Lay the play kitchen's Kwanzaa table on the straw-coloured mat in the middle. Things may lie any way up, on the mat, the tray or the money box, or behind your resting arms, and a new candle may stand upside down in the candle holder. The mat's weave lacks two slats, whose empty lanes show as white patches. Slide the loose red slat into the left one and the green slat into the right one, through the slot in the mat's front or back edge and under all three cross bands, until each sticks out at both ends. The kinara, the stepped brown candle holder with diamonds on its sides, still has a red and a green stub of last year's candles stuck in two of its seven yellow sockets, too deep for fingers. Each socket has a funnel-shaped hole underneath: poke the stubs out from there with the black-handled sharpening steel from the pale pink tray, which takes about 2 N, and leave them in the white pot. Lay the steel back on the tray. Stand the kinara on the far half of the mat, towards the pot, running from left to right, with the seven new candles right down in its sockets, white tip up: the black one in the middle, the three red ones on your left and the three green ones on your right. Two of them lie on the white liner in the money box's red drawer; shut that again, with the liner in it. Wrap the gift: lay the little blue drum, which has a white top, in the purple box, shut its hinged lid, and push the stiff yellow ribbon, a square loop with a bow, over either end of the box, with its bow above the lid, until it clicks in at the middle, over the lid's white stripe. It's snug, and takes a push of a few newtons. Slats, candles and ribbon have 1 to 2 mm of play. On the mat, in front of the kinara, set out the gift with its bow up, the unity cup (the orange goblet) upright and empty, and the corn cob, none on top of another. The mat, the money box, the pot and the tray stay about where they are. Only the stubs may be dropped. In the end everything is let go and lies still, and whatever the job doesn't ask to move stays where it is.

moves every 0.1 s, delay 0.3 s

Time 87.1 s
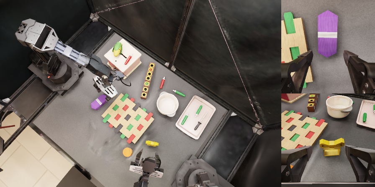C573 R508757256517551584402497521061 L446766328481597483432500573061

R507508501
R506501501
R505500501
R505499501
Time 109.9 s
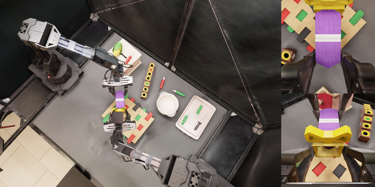C573 R471753305495552585400501494048 L471754325503594466400502494042

R500501512 L500499498
R500500513 L500499497
R500500513 L501498496
R501500514 L501498496
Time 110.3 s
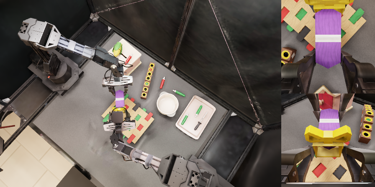C573 R471753306494553585400501493048 L471755326503594467400501495042

R501500514 L501498496
R501499515 L501498496
R501499515 L501498495
R501500515 L501498493
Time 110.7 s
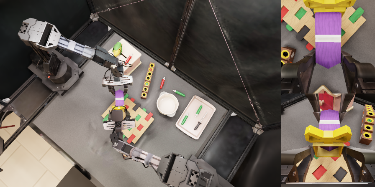C573 R470753308494553585400501493048 L470755327503594467400501495042

R501499516 L501497492
R501499517 L501497491
R502499518 L501497489
R501499518 L501496488
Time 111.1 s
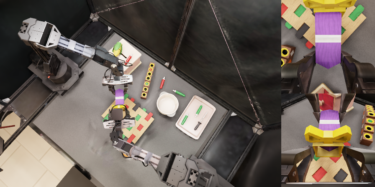C573 R470754309494553585400501493048 L470755328502595468400501495042

R501498518 L502496487497500499490
R501498519 L502495486497500499490
R501497520 L503494485497499498490
R500500500500500500490 L502494484496500499490
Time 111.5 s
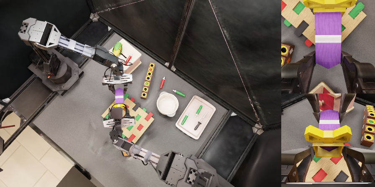C573 R470754310494553584400501493048 L470756329502595469400500495042

R500500500 L503494482496500498490
L503494482496499498490
L504494484496499498490
R500500502 L503494485497500499490
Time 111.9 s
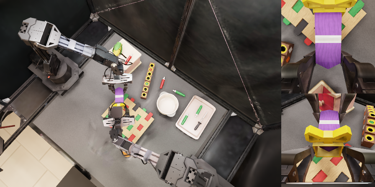C573 R470754311495553584400501493048 L470756330502595469400500495042

R499500503 L503494485497500499490
R500500503 L504493484497500498490
R500500505 L504493485497499498490
R500500507 L504493485497499498490
R499500510 L504493485497500498490
R499500512 L504493485497500498490
R499500515 L504493485497500498490
R499500518 L504493485496500498490
R499500520 L504493484496499498490
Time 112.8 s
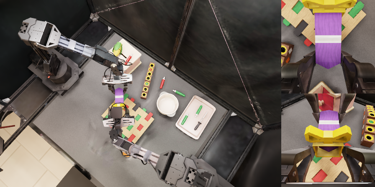C573 R470754311495554584400501493048 L470756330502595469400500495042

R500499522 L504493482496499498490
R500500522 L504492480496499498490
R501499523 L505491479495499498490
R501498524 L505491478495499498490
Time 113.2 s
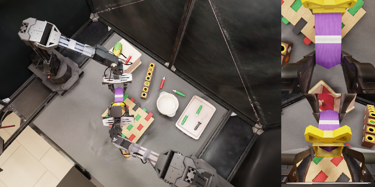C573 R469755312495554584400501494048 L469757331501595470400500496042

R501498525 L505490476494499498490
R501497526 L506490474494499497490
R500497526 L506489472494499497490
R500497527 L507489471494499497490
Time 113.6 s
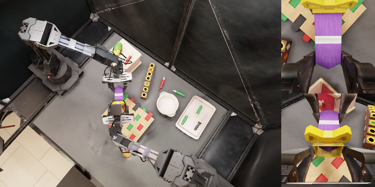C573 R469755314495554584400501494048 L469757333500596471400499495042

R501497528 L507488470493500497490
R501495529 L507487468493499496490
R501495529 L508486466492499496490
R501494527 L508486465492500496490
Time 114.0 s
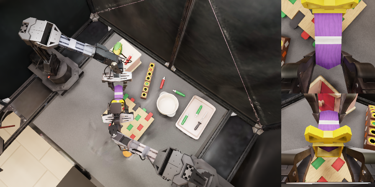C573 R469756316496555583400501494048 L468758335499596473400498495042

R500498515 L508487476495500496490
R501500510 L507489484496499497490
R502500510 L507491486497499497490
R502500510 L507491487497499497490
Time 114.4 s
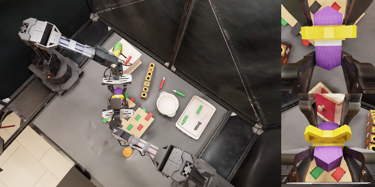C573 R469754321495554584400501493048 L469757330500595469400499495042

R502500510 L507491487497499497490
R501500509 L507491487497499498490
R501500509 L507491487497499498490
R502500510 L507490487497499497490
R502500511 L507491487497499497490
R501501512 L506491487497499497490
R501501514 L507491488497499497490
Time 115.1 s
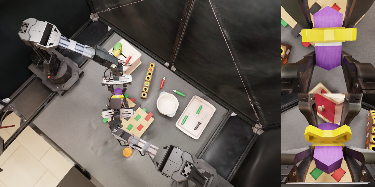C573 R469754321495554584400501493048 L469757329500595469400499495042

R501500515 L507491488497500497490
R501500514 L506491488497499498490
R501500513 L506491488497499498490
R502500511 L507491488497499497490
R502500510 L507491488497499497490
R501500510 L507491488497500497490
